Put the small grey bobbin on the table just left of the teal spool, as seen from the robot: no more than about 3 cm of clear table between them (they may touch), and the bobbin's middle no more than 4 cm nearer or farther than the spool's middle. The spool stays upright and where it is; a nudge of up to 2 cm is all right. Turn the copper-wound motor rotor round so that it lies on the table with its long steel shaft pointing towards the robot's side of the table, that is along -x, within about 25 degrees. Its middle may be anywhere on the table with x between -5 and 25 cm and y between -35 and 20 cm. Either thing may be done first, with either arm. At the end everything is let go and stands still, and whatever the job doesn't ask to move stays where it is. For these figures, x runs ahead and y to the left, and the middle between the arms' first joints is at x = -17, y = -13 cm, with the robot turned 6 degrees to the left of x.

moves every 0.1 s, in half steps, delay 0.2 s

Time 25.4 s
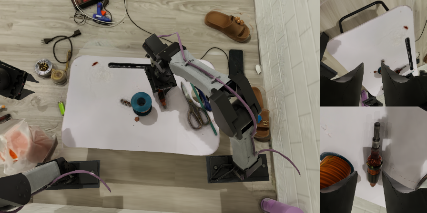C578 R505712309478597496592522532044 L409661301494596528541477588030

R516520480493502493500
R517518482495502495500
R517518482494502493500
R516516480493502493500
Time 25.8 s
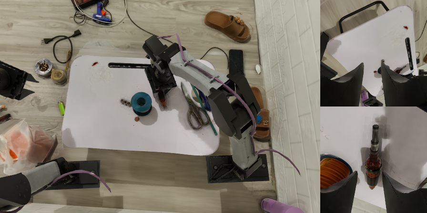C578 R505714308478598495592522532044 L409661301494596528541477588030

R512510487495502495500
R512508487495502495500
R512508487495502495500
R512504487495502495491
R512500487495502495491
R510500490495502497461
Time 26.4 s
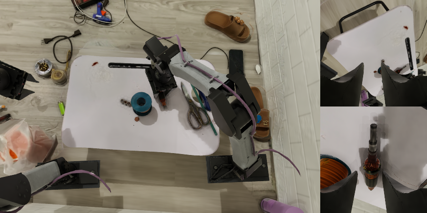C578 R505714308479598495592522532042 L409661301494596528541477588030

R508500490497502496465
R509500492497502496478
R508500490497502496478
R509500492497502496478
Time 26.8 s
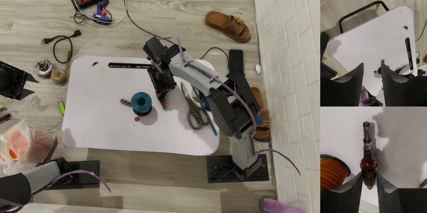C578 R506715307479598494592521532024 L409661301494596528541477588030

R502486500500502500490
R494474509505502503490
R490450512507500503490
R489426515509500502490
R487396517513488495490
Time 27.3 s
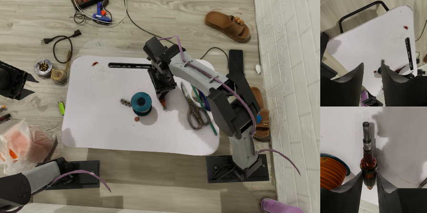C578 R506714306481598493593521531024 L409661301494596528541477588030

R486374519520476490490
R493368506525464483490
R502380491525460481490
R514406470523460485490
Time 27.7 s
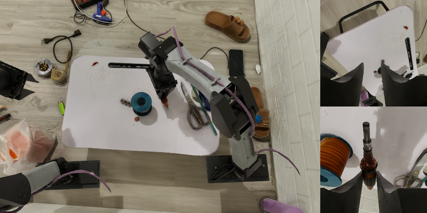C578 R507702304491599490592513537024 L409661301494596528541477588030

R517424462524460495490
R519432461520464500490
R517444476515448503490
R513462495511430504490
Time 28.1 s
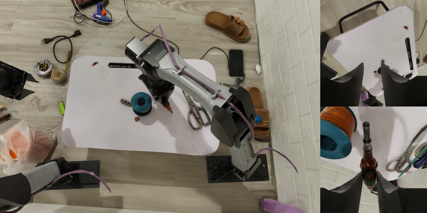C578 R508691296501600494583502556024 L409661301494596528541477588030

R512474508509408504490
R512476510507392505490
R508474511507382505490
R506472511507378507490
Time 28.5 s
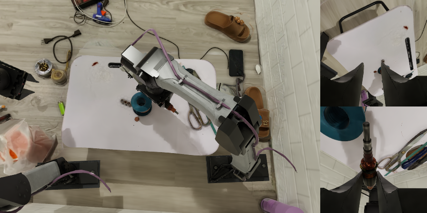C578 R509689293502600496560502580024 L409661301494596528541477588030

R504470511508376509490
R505468513508374509490
R501468516508374511490
R499470516506372511490
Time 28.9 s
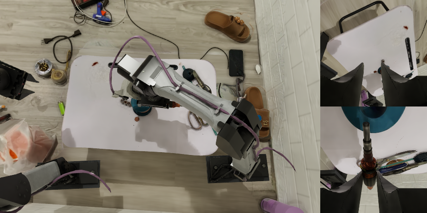C578 R511689292504600494506505600024 L409661301494596528541477588030

R497470517506372509490
R495472515506372509490
R493472516506380511490
R493472514506386511490
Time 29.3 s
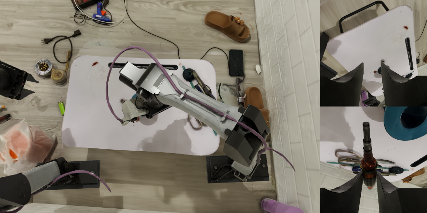C578 R512689292504600494448507585024 L409661301494596528541477588030

R499480486508408511490
R507488456508428509490
R512492438507444507490
R508514451507454507490
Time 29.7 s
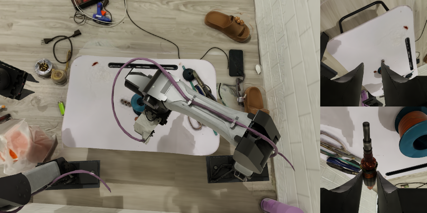C578 R513690290503600494413506549024 L409661301494596528541477588030

R506536468506458509490
R508550478505462505490
R506552489505464503490
R500542498505468505490
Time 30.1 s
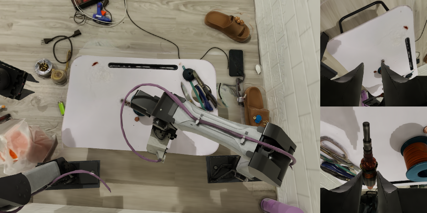C578 R515696281503600495404504526024 L409661301494596528541477588030

R495532505505474505490
R495518505505480505490
R495516507505488503490
R497518507505492503490
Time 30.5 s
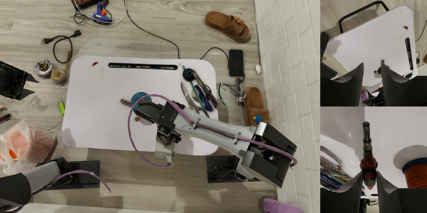C578 R516706280503600495401503513024 L409661301494596528541477588030

R497520507504494501490
R499518506
R499512506
R497510507
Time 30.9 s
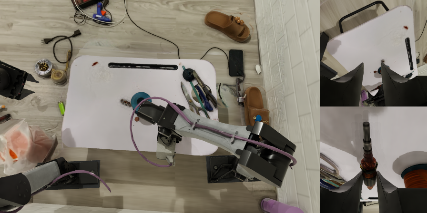C578 R516710280502600496400502510024 L409661301494596528541477588030

R495512507
R497514507
R499512506
R499506506
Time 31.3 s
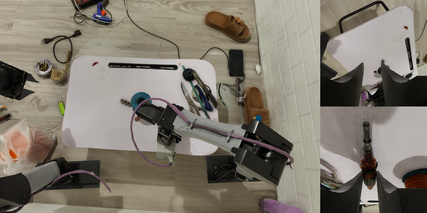C578 R516712280502600496400502509024 L409661301494596528541477588030

R497500507
R495498507
R495498507
R495498507
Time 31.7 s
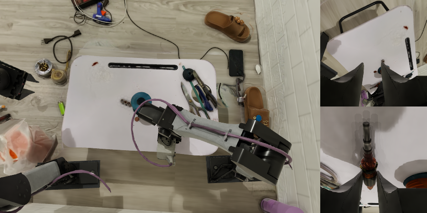C578 R516714279502600495400503509024 L409661301494596528541477588030

R495496507
R497498505
R499498504
R499498504
hold
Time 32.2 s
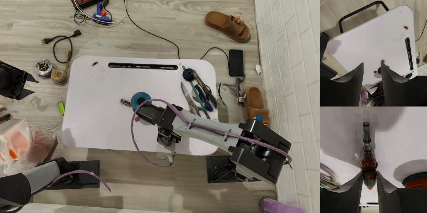C578 R515714280502600496400502508024 L409661301494596528541477588030

hold
hold
hold
R500498500500502502520
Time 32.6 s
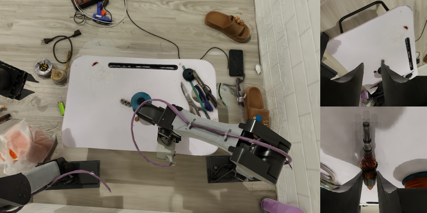C578 R515714280502600497400502508024 L409661301494596528541477588030

R500498500500502500520
R500498500500502500517
hold
hold
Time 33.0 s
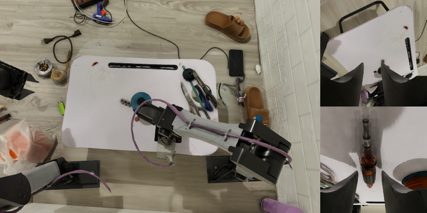C578 R515714280502600497400502508042 L409661301494596528541477588030

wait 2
R491484504501500506500
R479468508504500509500
R484448513504500511500
R489430517504500511500
R517422521504510507500
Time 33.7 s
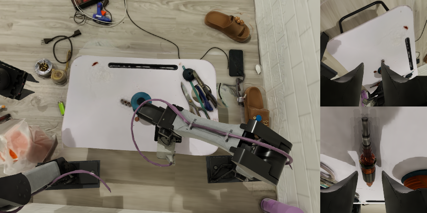C578 R515712281501600498400501508042 L409661301494596528541477588030

R536422525501516504500
R559428529500530500500
R565434527500538500500
R565436529500546502500
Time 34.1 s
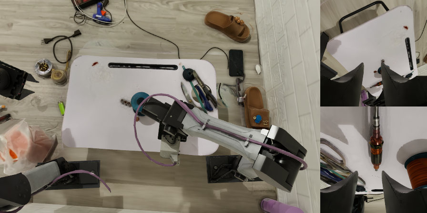C578 R521700282501600497401502514042 L409661301494596528541477588030

R562438534503548504500
R559438537503550505500
R559440537503550505500
R536456527505534505500
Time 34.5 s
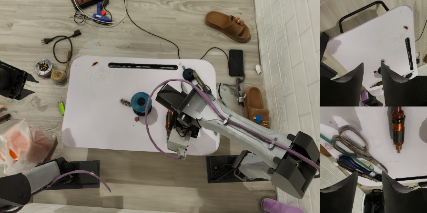C578 R532693285503600496406504534042 L409661301494596528541477588030

R514474518505520505500
R502486510503510504500
R502488510500506502500
R502488510
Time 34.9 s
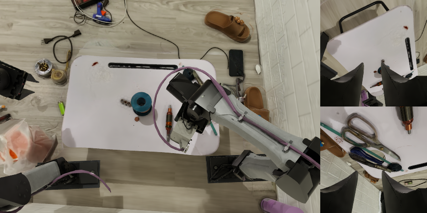C578 R538688287501600497412502548042 L409661301494596528541477588030

R500488510
R498492509
R499496504
hold
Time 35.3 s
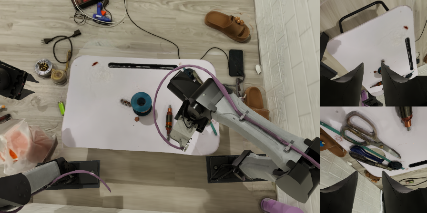C578 R538686288500600498413501550042 L409661301494596528541477588030

hold
hold
hold
hold
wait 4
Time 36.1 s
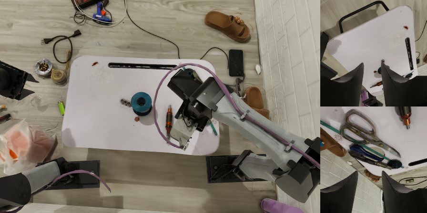C578 R538686289500600498414501550042 L409661301494596528541477588030

hold
hold
hold
hold
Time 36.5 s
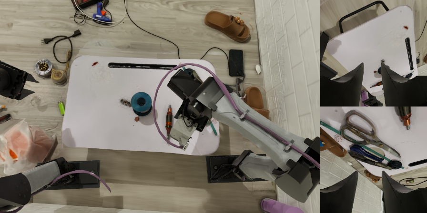C578 R538686289500600497414501550042 L409661301494596528541477588030

hold
hold
hold
hold
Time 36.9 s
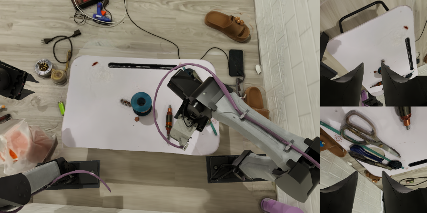C578 R538686289500600497414501550042 L409661301494596528541477588030

done
